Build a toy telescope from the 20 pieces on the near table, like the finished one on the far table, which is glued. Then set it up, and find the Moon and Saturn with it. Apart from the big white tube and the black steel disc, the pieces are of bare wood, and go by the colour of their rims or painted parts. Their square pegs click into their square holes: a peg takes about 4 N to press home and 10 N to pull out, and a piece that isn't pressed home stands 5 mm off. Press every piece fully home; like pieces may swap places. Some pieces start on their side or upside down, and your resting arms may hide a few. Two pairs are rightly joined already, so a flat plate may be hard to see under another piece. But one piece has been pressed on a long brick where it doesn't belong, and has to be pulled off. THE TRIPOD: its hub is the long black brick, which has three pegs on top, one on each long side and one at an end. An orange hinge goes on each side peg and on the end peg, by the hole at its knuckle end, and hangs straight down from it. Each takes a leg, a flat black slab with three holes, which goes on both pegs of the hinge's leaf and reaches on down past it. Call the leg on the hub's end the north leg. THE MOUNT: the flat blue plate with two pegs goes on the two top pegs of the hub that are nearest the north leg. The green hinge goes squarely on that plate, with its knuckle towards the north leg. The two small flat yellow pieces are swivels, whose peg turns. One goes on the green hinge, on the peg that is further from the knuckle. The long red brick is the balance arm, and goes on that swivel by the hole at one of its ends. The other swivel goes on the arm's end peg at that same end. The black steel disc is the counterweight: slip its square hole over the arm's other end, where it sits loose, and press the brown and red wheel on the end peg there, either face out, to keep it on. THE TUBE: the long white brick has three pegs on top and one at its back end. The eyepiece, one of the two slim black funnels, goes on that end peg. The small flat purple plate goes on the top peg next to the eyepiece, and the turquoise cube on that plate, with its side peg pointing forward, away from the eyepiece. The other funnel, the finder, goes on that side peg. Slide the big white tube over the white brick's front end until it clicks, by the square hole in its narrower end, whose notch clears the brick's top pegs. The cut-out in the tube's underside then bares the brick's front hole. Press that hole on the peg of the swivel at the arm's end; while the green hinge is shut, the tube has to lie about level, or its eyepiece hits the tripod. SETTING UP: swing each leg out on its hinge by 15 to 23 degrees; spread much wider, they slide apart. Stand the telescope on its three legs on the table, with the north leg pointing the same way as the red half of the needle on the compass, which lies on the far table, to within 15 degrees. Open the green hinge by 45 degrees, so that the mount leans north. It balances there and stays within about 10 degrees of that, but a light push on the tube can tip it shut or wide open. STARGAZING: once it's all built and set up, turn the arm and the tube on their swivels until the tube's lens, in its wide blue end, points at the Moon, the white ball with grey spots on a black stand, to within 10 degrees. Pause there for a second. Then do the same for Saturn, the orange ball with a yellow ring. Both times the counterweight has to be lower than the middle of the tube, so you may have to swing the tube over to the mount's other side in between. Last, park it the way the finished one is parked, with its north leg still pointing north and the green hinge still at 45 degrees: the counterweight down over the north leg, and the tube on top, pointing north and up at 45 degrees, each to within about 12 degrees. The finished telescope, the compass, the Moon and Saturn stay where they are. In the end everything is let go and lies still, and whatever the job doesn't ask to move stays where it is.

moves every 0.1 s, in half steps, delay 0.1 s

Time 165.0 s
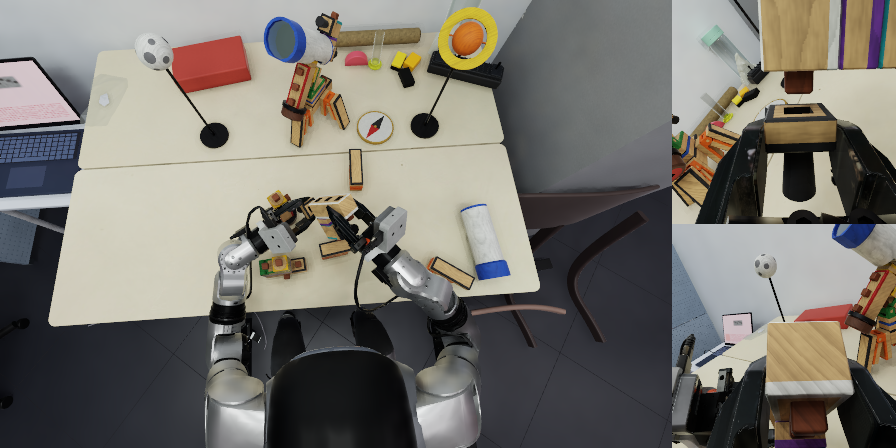C574 R496618296432490573568529568032e555645240 L485639302580508560545557432031e444650232

hold
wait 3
L500496498
L500490496
L504490494
L504494492
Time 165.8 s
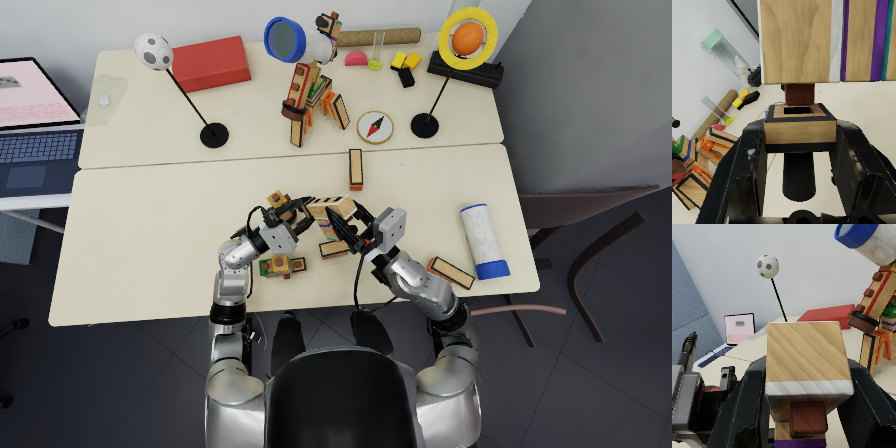C574 R495618296432489572567529568032e555645240 L486637301580508560545558432031e444650232

L500494498
L496492502
L500496504
L504500502
L504498500
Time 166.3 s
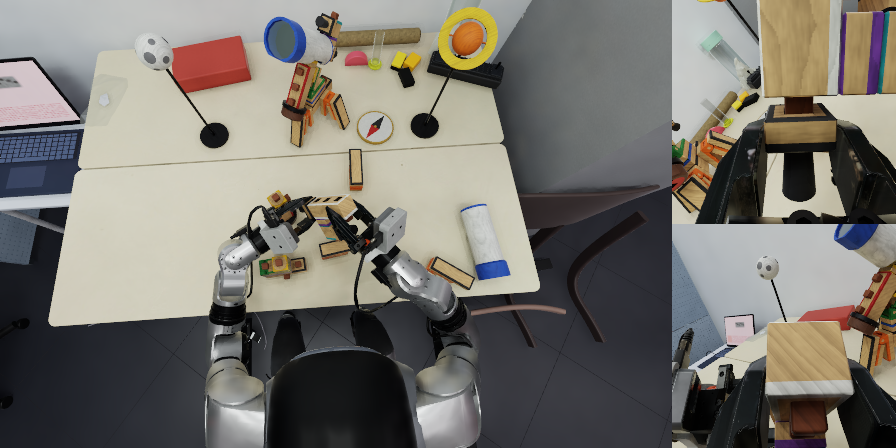C574 R495618296432489573567529568032e555645240 L487636301580508559544558432031e444650232

L500496498
hold
hold
hold
L496500500
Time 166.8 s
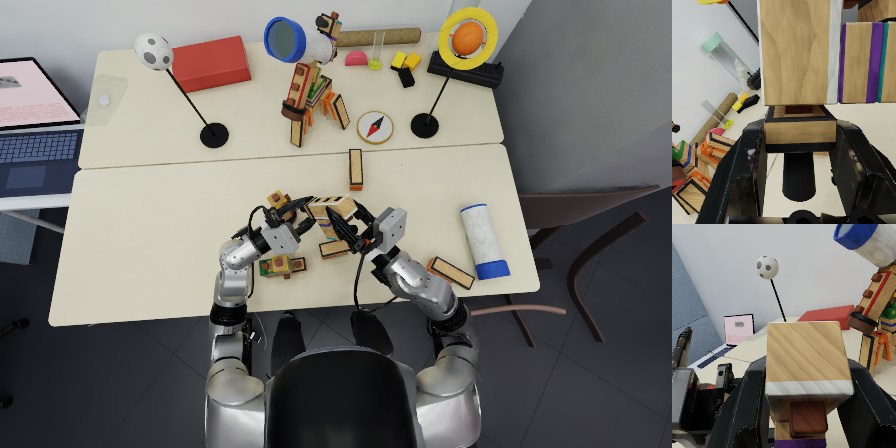C574 R495618296432489573568529568032e555645240 L487636301580508559545558432031e444650232

hold
R498514500496500496490 L508482494504500500490
R494526498492498492490 L517468491510504501490
R492534496489496489490 L523460487514506501490
R492540496487496487490 L525460485516508499490
R494536498489498489490 L521466489512506499490
R494534498491498489490 L521466489514506497490
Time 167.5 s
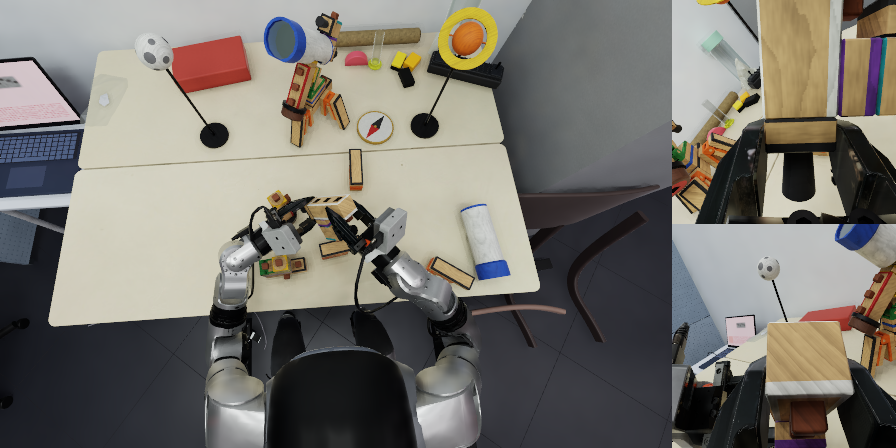C574 R495618296432488572567530568032e555645240 L488634300579510560544558432031e444650232

R496526500492498492490 L514476493510506497490
R498520500494500494490 L512482495508504498490
R498516502496500496490 L508488496506504498490
R500510502 L506492498504502498490
R502506502498500498490 L504496500502502500490
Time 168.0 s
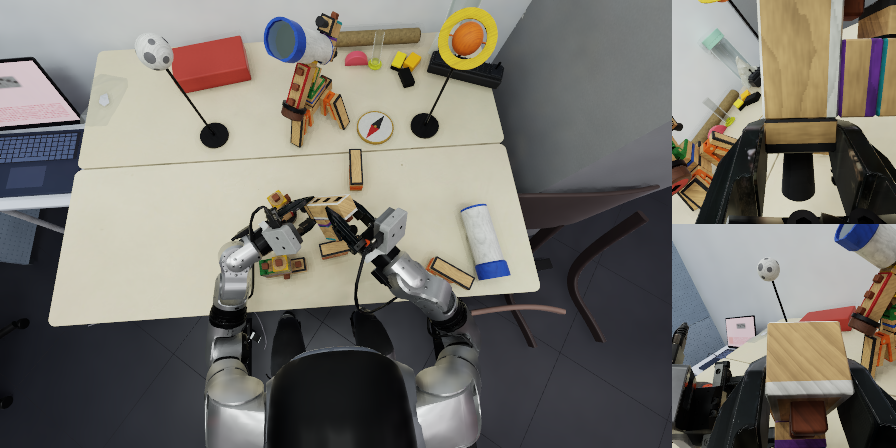C574 R495618296432488572567530568032e555645240 L488634300579510561545558432031e444650232

R502502502500502498490 L502500502500500500490
R504498504 L500504502
R502502504
R502504502
R502502502
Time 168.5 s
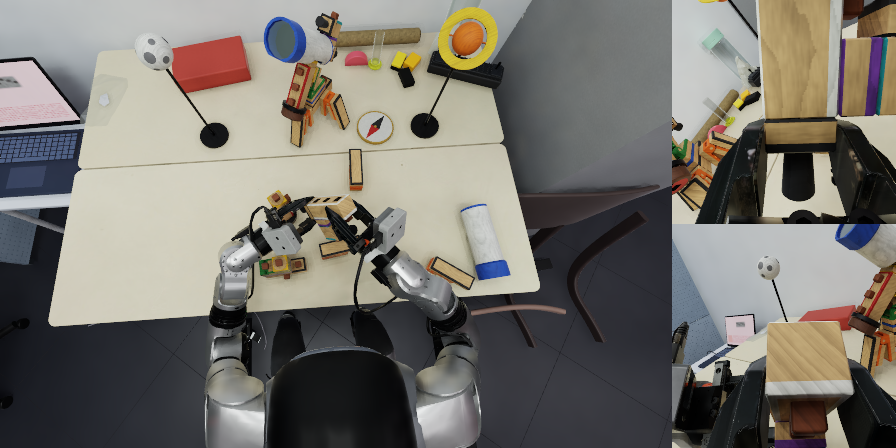C574 R495618296432489572567529568032e555645240 L488634300579510561545558432031e444650232

R502502502
R502502502
hold
hold
hold
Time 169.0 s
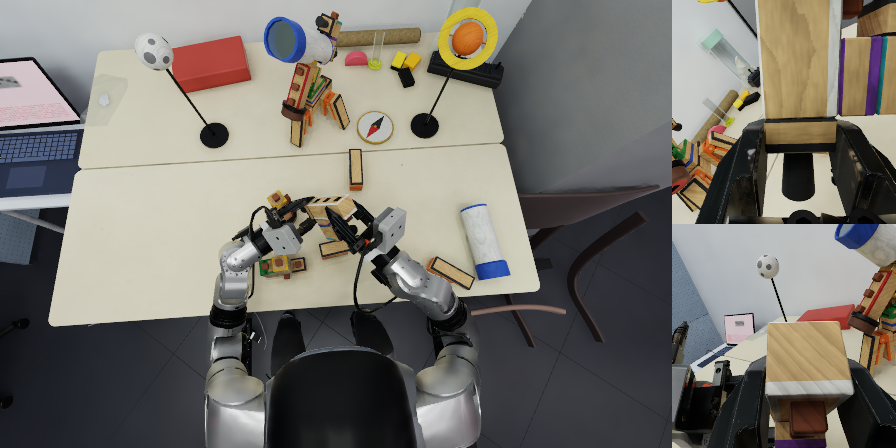C574 R495618296432489572568529568032e555645240 L488635300579510560545558432031e444650232

R502502502500500500518
R502502500500500500518
R502498500502500502512
hold
hold
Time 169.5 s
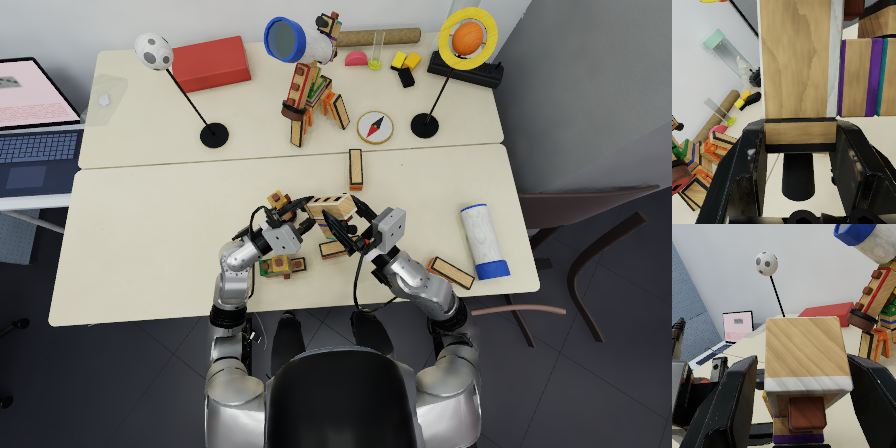C574 R495619296432490573568529568048e555645240 L488634301579510561545558432031e444650232

hold
hold
R511500489
R521502479
R549506455498500500500
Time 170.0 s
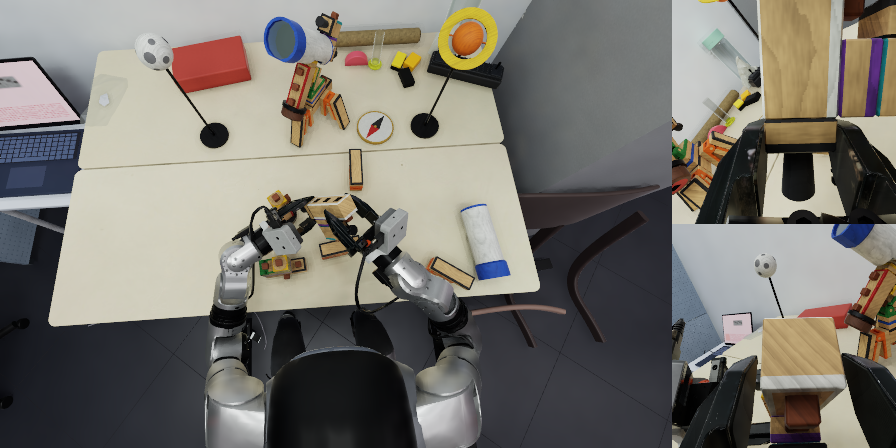C574 R497619295433490573568529567048e557645237 L488635300579510561545558432031e444650232

R570508436496500500500
R597518448485506489532
R610522470477510481532
R618530495468512472519
R626538507462516470500
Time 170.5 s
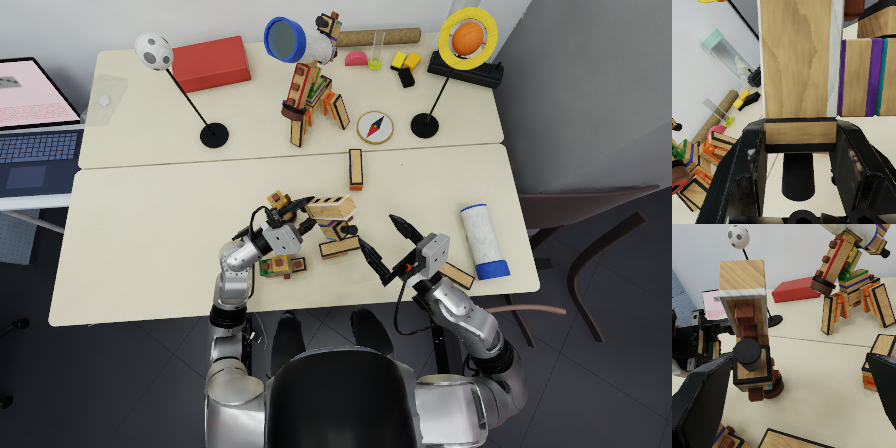C574 R516626286437507577575529559078e570637220 L488635300579510560545558432031e444650232

R629542516458520468500
R633544518456522467500
R633546520456522467500
R635548518456522467500
R637552516454524467500
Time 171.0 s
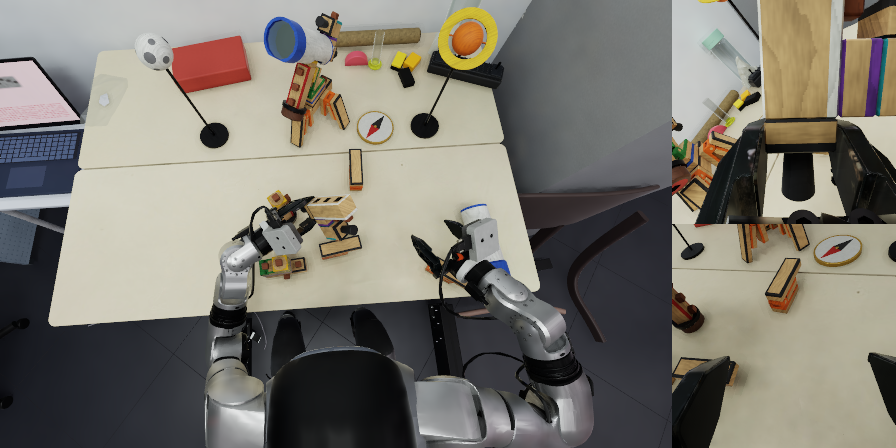C574 R543637289454547575589523540079e578619216 L488635300579510561545558432031e444650232

R641554516454524463500
R629552514458522468500
R616546511464520472500
R592538507471518478500
R574532504477516483500
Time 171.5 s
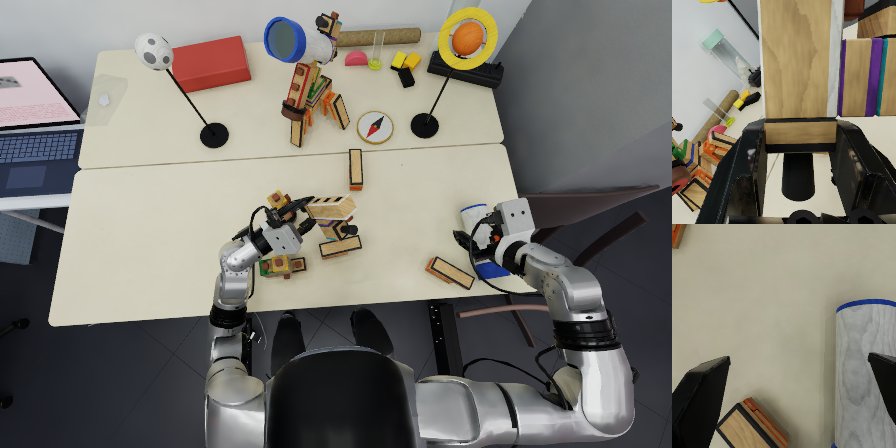C574 R568647292478577560597510523079e579605225 L488635300579510561545558432031e444650232

R562534500481514485500
R560538497479512485500
R556544495479510485500
R554548495479512487500
R545540493485510489500
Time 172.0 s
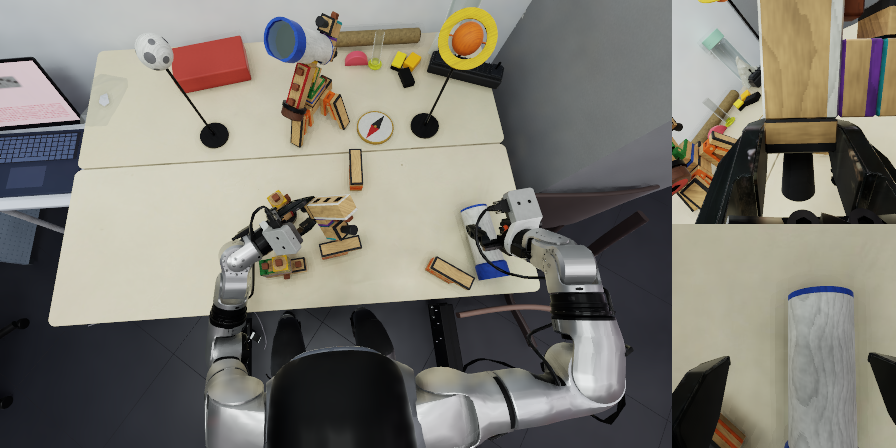C574 R577653295488584552598504517079e577605233 L488635300579510561545558432031e444650232

R534528498490508491500
R522510499496506494500
R514500501
R512492501
R510492503
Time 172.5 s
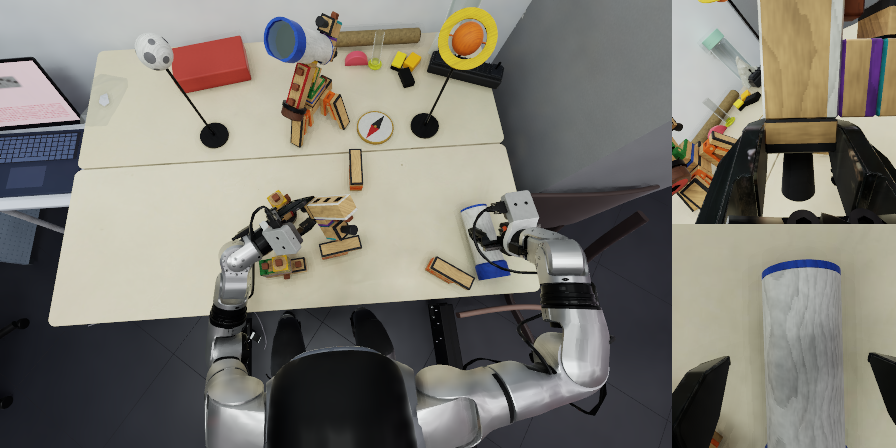C574 R581659295492588547599501515079e577609235 L488635300579510561545558432031e444650232

R510492503
R510490503
R508492502
R506492502
R504494502
R502496502
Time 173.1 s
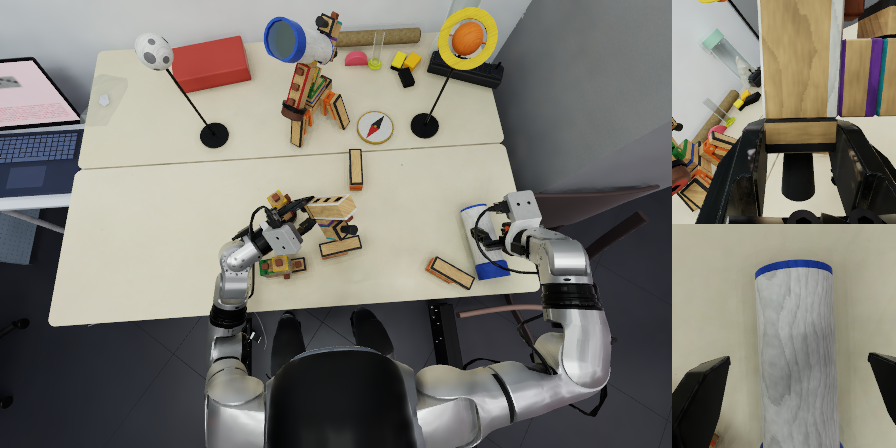C574 R582658295493588548599500514079e577608235 L488635300579510561545558432031e444650232

hold
hold
hold
hold
R498528508
R497554516500498500500
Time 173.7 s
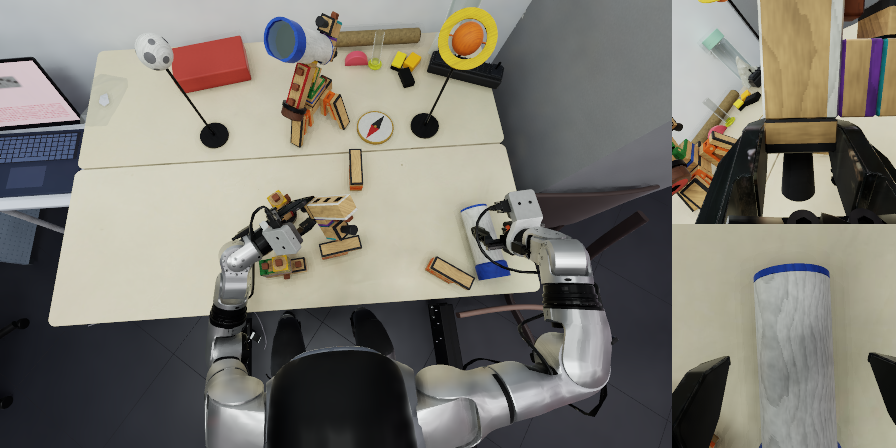C574 R582658295493587548599500513079e577609236 L488635300579510561545558432031e444650232

R497566520
R501560516500496498500
R501546512
R500538508
R498524506
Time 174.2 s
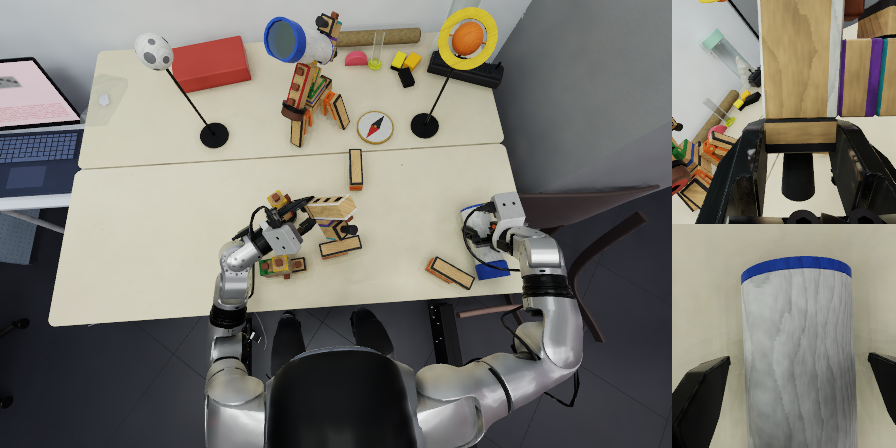C574 R582670299493587548599500514079e575616239 L488635300579510561545558432031e444650232

R496516504
R498508502500498500488
R496506500500498500488
R496504502500498500493
R494504500
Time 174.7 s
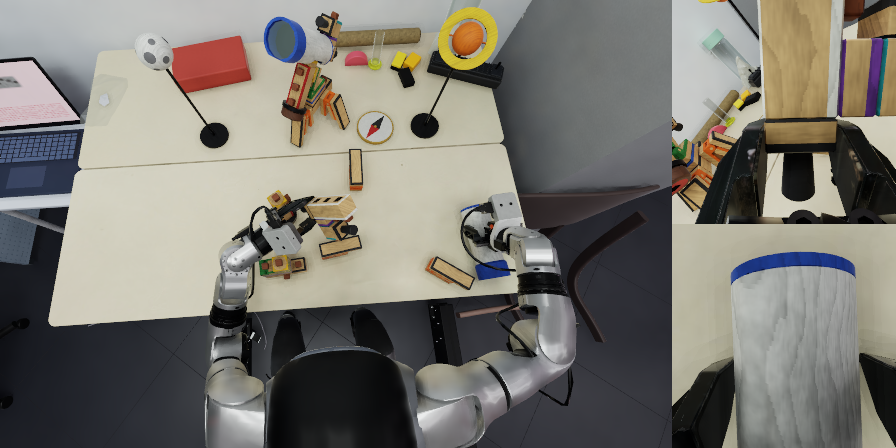C574 R582672299493587549599500514068e574617240 L488635300579510561545558432031e444650232

R494504500
R496502500
R498502498498498500480
R498502500500500500480
R498500500500500500488
